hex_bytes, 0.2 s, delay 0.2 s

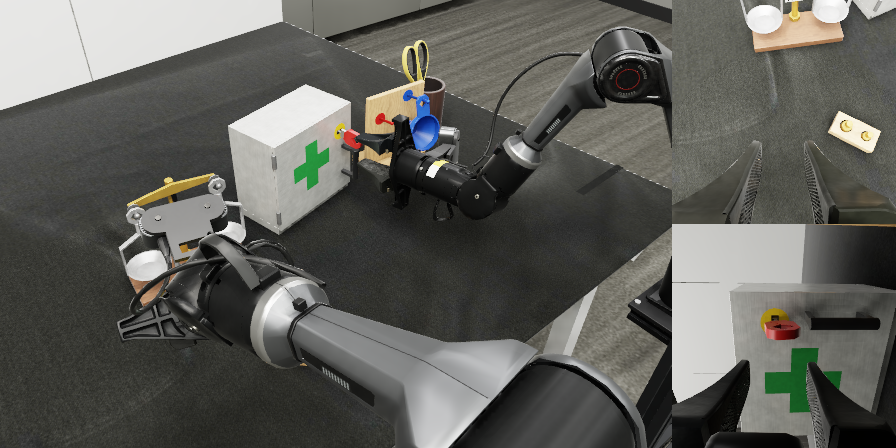R 49 547 853, -74 7 67, 6 100 -5, 42. L -147 486 441, -26 77 59, 92 0 40, 29. Camera 685, 0 64 77, 100 1 0

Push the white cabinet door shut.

81F8188857E077D7E19CF800800800800800800B7D
